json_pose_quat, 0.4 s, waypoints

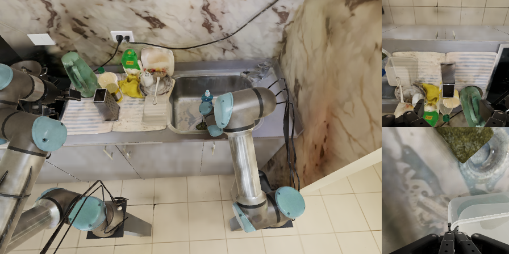R 569 -266 75, 13 -51 -85, 97 -9 21, 0. L 378 443 650, 48 0 -88, 0 100 0, 88. Camera -122 -4 1257, 50 -2 -86, -5 -100 -1
{"right": {"position": [0.569, -0.266, 0.075], "rotation": [0.247, 0.727, 0.629, -0.121], "gripper": 0.000}, "left": {"position": [0.378, 0.443, 0.650], "rotation": [0.246, -0.003, 0.969, -0.001], "gripper": 0.088}}

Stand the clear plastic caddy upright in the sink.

{"right": {"position": [0.569, -0.263, 0.067], "rotation": [0.249, 0.730, 0.625, -0.122]}}
